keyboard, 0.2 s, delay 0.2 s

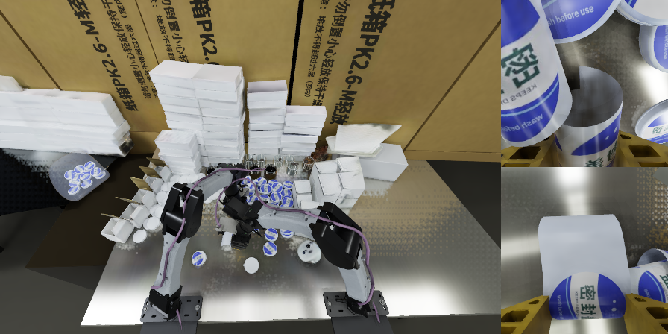R -79 783 319, -36 93 4, 11 0 99, 48. L -78 798 432, 14 97 -21, 94 -20 -28, 33. Camera 826, -2 75 66, 100 3 0

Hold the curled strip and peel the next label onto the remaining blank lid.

R> d11 r13 s17 q2 l5 x6 L> d1 r1 x6
